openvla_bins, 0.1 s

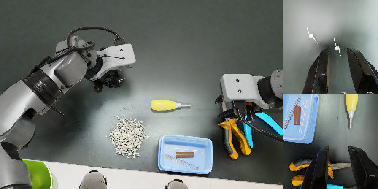R 167 28 577, -57 33 75, -6 -93 36, 26. L -63 -36 675, 41 27 87, 19 91 -37, 24. Camera 633, 0 -35 -94

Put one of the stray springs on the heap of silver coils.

128 128 128 128 128 128 85 128 128 128 128 128 128 73
